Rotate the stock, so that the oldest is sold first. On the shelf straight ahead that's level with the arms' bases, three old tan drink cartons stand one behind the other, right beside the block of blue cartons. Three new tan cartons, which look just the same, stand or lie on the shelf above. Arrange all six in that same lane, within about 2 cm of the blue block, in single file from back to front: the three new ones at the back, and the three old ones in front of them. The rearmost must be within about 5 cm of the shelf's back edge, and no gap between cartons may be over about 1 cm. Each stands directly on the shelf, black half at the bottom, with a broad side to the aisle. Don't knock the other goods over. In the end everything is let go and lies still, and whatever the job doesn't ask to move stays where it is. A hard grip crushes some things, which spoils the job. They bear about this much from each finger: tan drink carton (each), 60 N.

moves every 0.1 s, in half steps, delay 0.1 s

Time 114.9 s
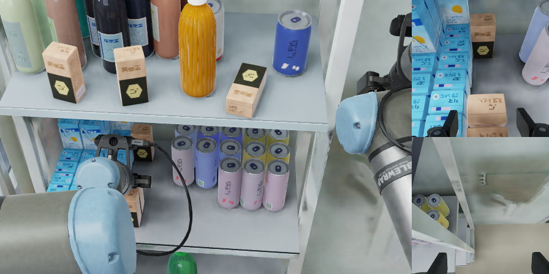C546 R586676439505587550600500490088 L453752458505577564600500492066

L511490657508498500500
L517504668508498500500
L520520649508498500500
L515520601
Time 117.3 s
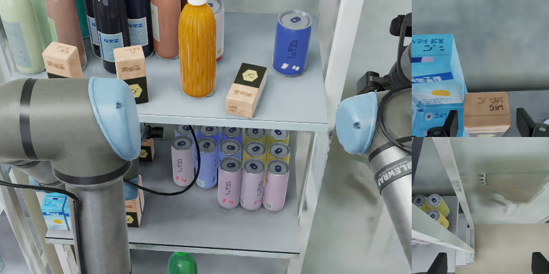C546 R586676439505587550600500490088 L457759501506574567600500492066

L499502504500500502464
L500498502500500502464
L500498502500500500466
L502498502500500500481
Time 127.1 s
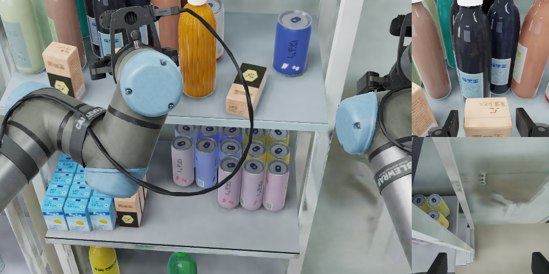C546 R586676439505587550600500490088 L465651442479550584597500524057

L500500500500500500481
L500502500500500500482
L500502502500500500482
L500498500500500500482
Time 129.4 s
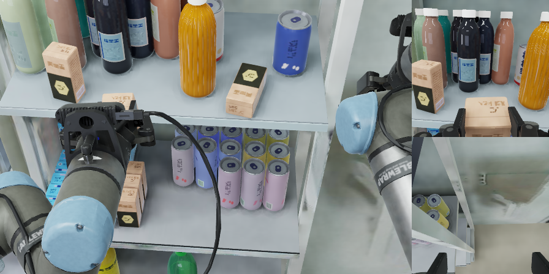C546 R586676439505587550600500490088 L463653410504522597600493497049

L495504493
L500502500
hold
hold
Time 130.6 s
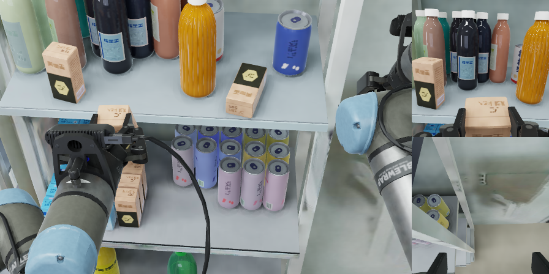C546 R586676439505587550600500490088 L463656408507519598600493495049

L559684597477494522490
L543728606471492525490
L514750598465490524490
L485746577464490519490
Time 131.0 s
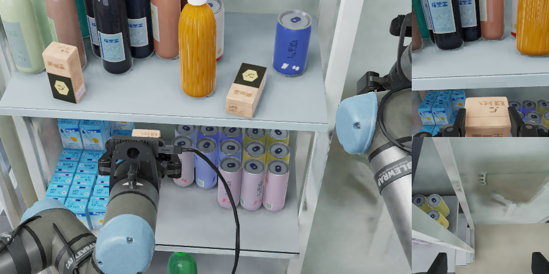C546 R586676439505587550600500490088 L472689424499534594600506499049

L466720548466492516490
L461672523474494509490
L470608506482496507490
L485546501491498502490
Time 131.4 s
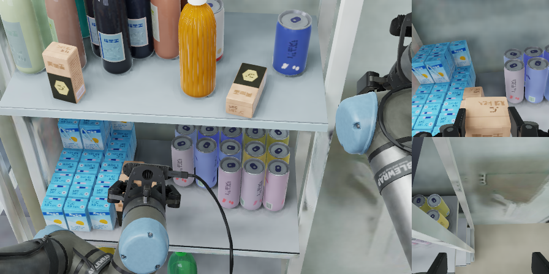C546 R586676439505587550600500490088 L467727433491551585599515501049

L496510501
hold
hold
hold
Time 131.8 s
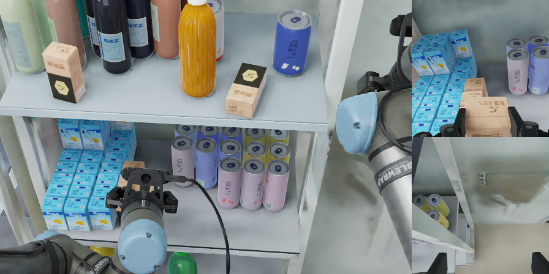C546 R586676439505587550600500490088 L465731433490553584599516501049

hold
L504498513500500498490
L515496550501500494490
L527490603500502488490
L527488656503506484490
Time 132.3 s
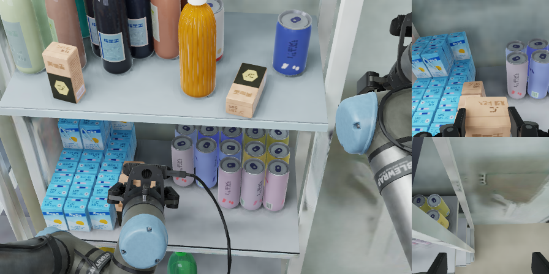C546 R586676439505587550600500490088 L467730438492553584599513501049

L512488692505508483490
L486494711511510486490
L462500709512510488490
L441506688516508491490
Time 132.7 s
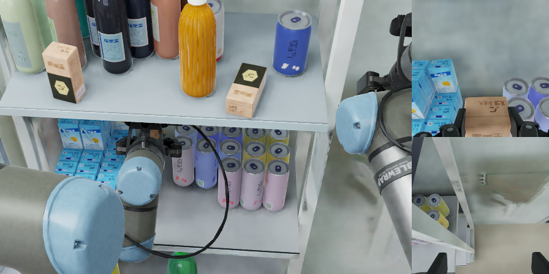C546 R586676439505587550600500490088 L468728472502550586600503496049

L437508647514506492490
L452508593509504496490
L478502541
L496500509
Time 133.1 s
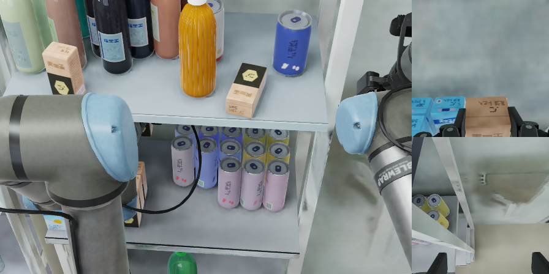C546 R586676439505587550600500490088 L458730497507544590600500493049

hold
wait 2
L501510504496500501490
L500522510491500502490
L500524510489500502490
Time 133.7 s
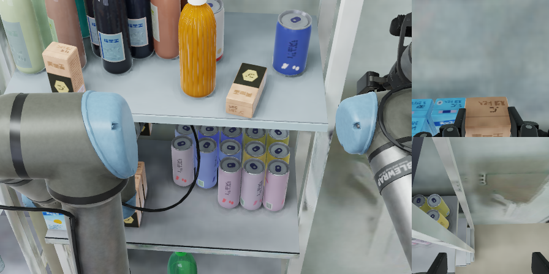C546 R586676439505587550600500490088 L458731497507545589600500492049

L500524508492500500490
L503526507492500500490
L503522505
L502524502
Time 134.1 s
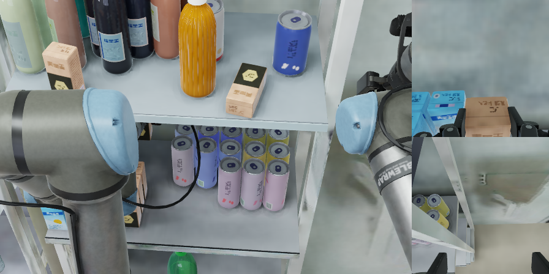C546 R586676439505587550600500490088 L458735499506550587600500493049

L500528500
L500526500
L500524502
L499526504
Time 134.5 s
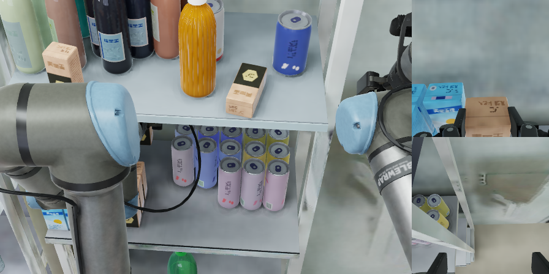C546 R586676439505587550600500490088 L458739499506550586600500493049

L499524504
L499524506
L498526508
L498524508
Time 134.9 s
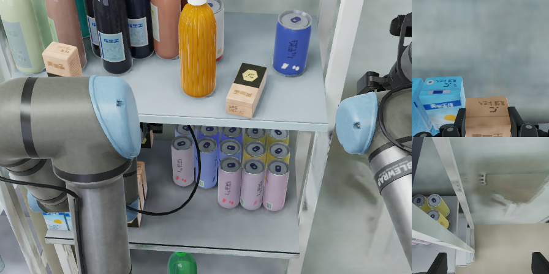C546 R586676439505587550600500490088 L458744500506550586600500493049

L498522508
L500524508
L498524508
L498524508
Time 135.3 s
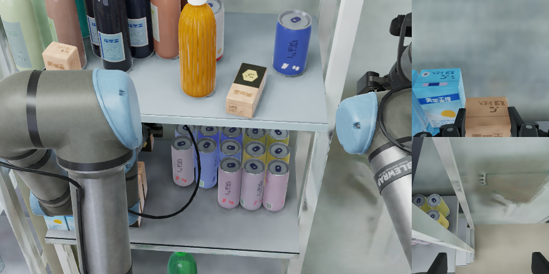C546 R586676439505587550600500490088 L458748501506550586600500493049

L498524508
L500524508
L498522508
L498524508
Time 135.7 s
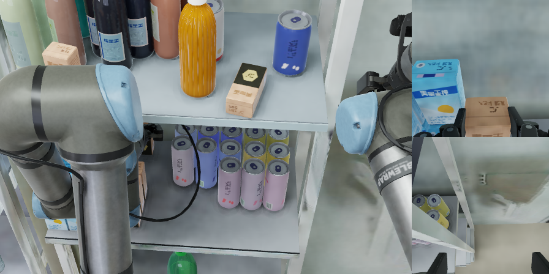C546 R586676439505587550600500490088 L458752502506550586600500492049

L499524506
L500520502
L500520502
L500518500
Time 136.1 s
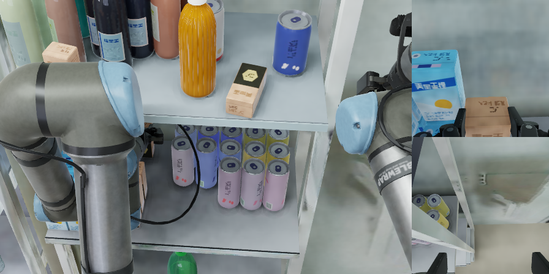C546 R586676439505587550600500490088 L458756503506550586600500493049

L500516502
L500508500
L500506500
L500502500500500500518
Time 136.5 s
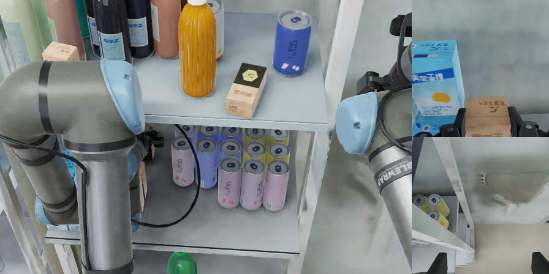C546 R586676439505587550600500490088 L458758503506550586600500493049

L500504500500500500518
L500502500500500500518
L500502500500500500509
L500498498
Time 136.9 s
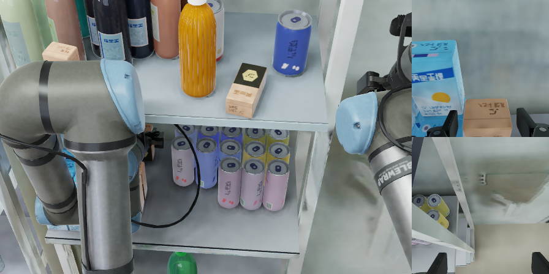C546 R586676439505587550600500490088 L458759503506550586600500493066

L499494496
L498484489
L499478484
L499472482
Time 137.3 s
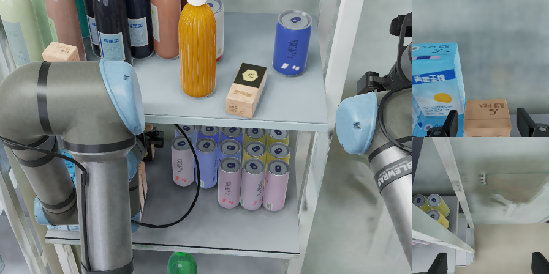C546 R586676439505587550600500490088 L458757502506550586600500493066

L499474482
L499476485
L498488491
L499496496
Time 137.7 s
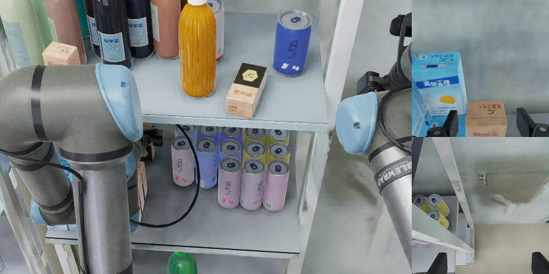C546 R586676439505587550600500490088 L457752499506550586600500493066

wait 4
L501496496
L505482485
L508462467498500502500
L515444446495500503500
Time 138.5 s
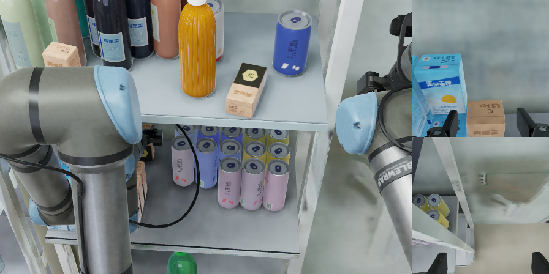C546 R586676439505587550600500490088 L458750497506550586600500493066

L516434426495500507500
L516432405495498507500
L513434389492498509500
L510442376493498507500
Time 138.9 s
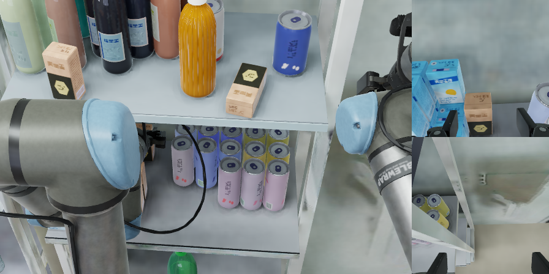C546 R586676439505587550600500490088 L460739483504554584600504493066

L505452369492500509500
L499468365494500509500
L495482369494500509500
L493496378496498509500
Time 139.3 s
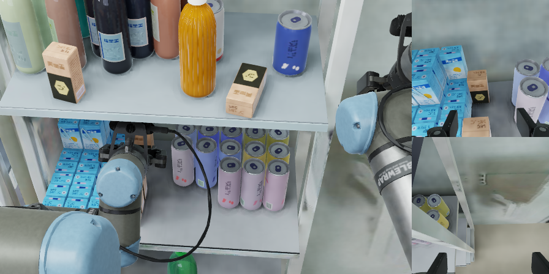C546 R586676439505587550600500490088 L461731459500558582599509493066

L490504394497498507500
L488510414497500507500
L488512435
L493510460497500504500
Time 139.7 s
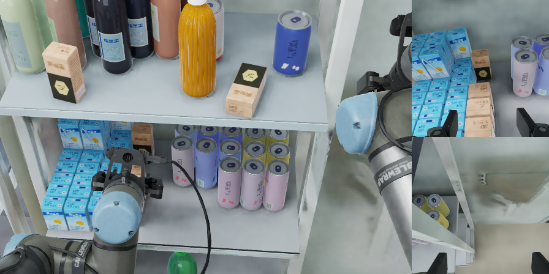C546 R586676439505587550600500490088 L459731440497559580599514494066

L497506483
L501502496
hold
hold
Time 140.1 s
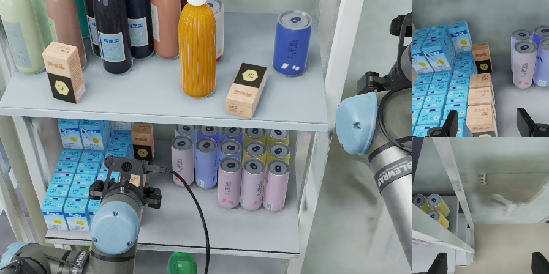C546 R586676439505587550600500490088 L458733437496560580599515494066

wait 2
L500496502
L497484507500502502500
L493464513499502504500
L489444516499502506500
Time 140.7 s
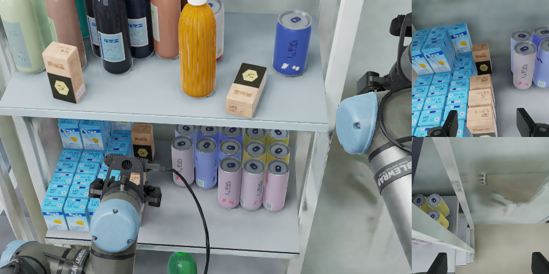C546 R586676439505587550600500490088 L458731437496560580599515493066

L487426514497502507500
L482412509496504509500
L480400498496504509500
L477394483496504509500
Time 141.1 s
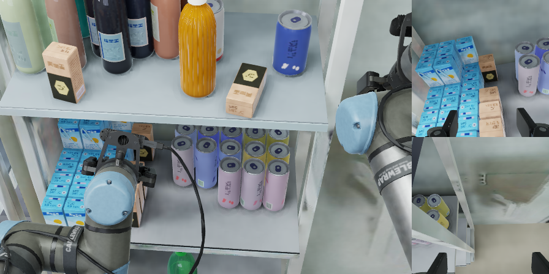C546 R586676439505587550600500490088 L456717439495562578598520491066

L477392469496504509500
L478396455496506509500
L480406445498504508500
L483418442498504508500
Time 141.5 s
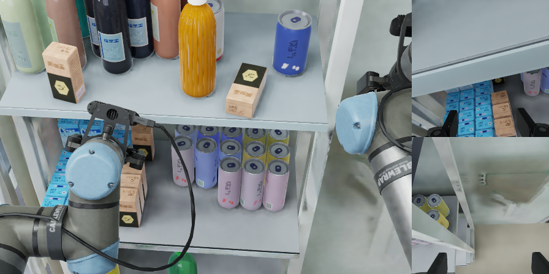C546 R586676439505587550600500490088 L452698434493563577596526487066

L488434445499504506500
L493452454497504506500
L496470467
L499488485
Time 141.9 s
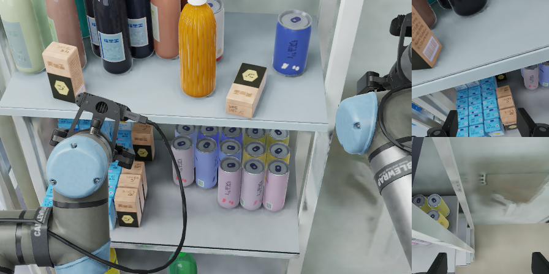C546 R586676439505587550600500490088 L450687424493564576595529485066

L499496496
hold
hold
hold
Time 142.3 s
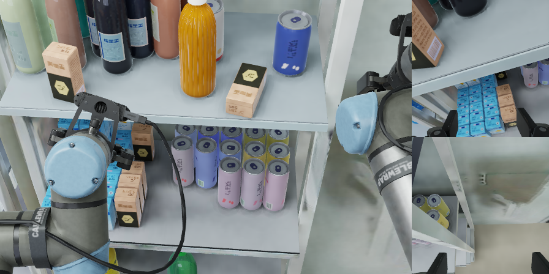C546 R586676439505587550600500490088 L449686423492564576594529485066

hold
L500498500
L495494503496500501500
L490488508487502504500
L483480515479504504500
L479474516475506503500
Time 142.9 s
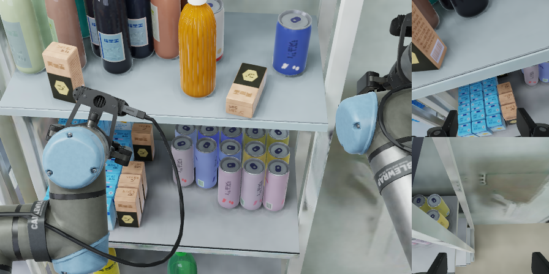C546 R586676439505587550600500490088 L448684424492568573594530483066

L474466517474508499500
L474460517474510495500
L474450517475510491500
L474442519478508488500
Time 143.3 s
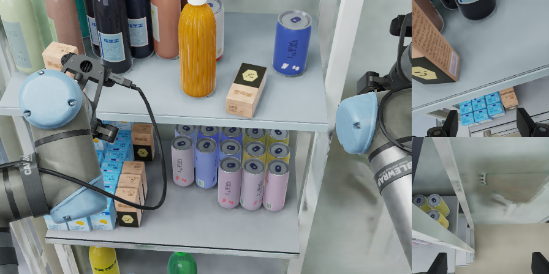C546 R586676439505587550600500490088 L444678427497579562593525473066

L473434521483508482500
L473426523490506480500
L473422525496506479500
L472420527502504480500
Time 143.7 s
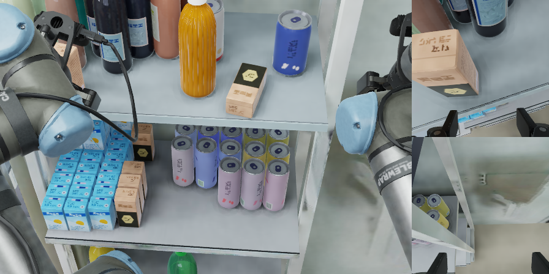C546 R586676439505587550600500490088 L439665430508584553593512467066

L470422529506502481500
L470428527510500481500
L473438525509498485500
L478452520510498490500
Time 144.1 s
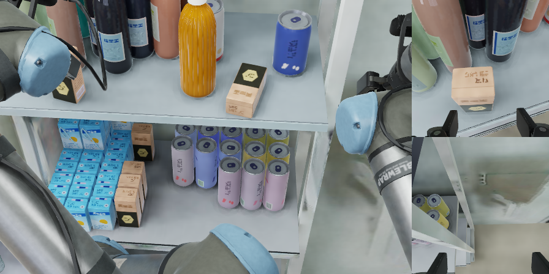C546 R586676439505587550600500490088 L434651435519580556594502466066

L487470514505498495500
L493488505
hold
hold
